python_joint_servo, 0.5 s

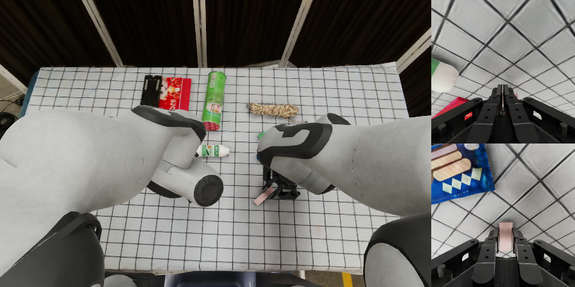R joints 5 13 1 -152 34 144 -22, 328 -173 26, -29 30 -91, -74 -67 2, 17. L joints -28 15 4 -149 90 150 -18, 408 128 36, 43 38 -82, -67 74 -2, 2. Camera 166 -13 844, 35 2 -94, 5 -100 0
right.servo_j([0.082, 0.222, 0.016, -2.656, 0.585, 2.511, -0.388])
right.gripper.move(0.017)
left.servo_j([-0.494, 0.270, 0.072, -2.593, 1.572, 2.611, -0.309])
left.gripper.move(0.002)

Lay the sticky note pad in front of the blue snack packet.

right.servo_j([0.075, 0.240, 0.021, -2.647, 0.611, 2.517, -0.425])
right.gripper.move(0.000)
left.servo_j([-0.515, 0.326, 0.068, -2.551, 1.589, 2.554, -0.345])
left.gripper.move(0.000)
